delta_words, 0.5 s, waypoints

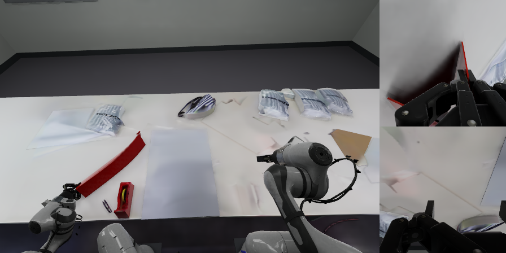R 375 741 418, -2 89 46, -100 0 -4, 89. L -752 1088 429, -4 57 82, -53 -70 47, 7. Camera 1131, -1 76 65, 100 2 0

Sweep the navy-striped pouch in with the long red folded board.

L right 49 up 16 away 70 tipnear 8 ccw 6 tipright 9 close 6
